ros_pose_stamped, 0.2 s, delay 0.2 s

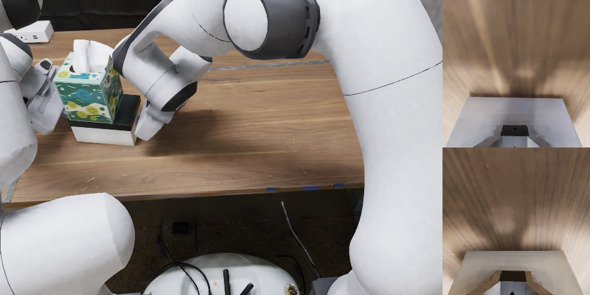R 515 199 41, 6 61 -79, -99 15 4, 0. L 541 378 53, -7 -63 -77, 99 -12 1, 0. Camera -192 30 745, 64 -4 -76, -8 -100 -1
right_pose: {position: {x: 0.5151, y: 0.1989, z: 0.0414}, orientation: {x: -0.613, y: 0.720, z: 0.225, w: 0.234}}
right_gripper: {position: 0.0000}
left_pose: {position: {x: 0.5407, y: 0.3777, z: 0.0533}, orientation: {x: 0.707, y: 0.622, z: -0.250, w: 0.226}}
left_gripper: {position: 0.0000}

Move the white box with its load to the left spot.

right_pose: {position: {x: 0.5175, y: 0.2215, z: 0.0382}, orientation: {x: -0.619, y: 0.709, z: 0.227, w: 0.250}}
left_pose: {position: {x: 0.5439, y: 0.3663, z: 0.0349}, orientation: {x: 0.712, y: 0.614, z: -0.262, w: 0.219}}
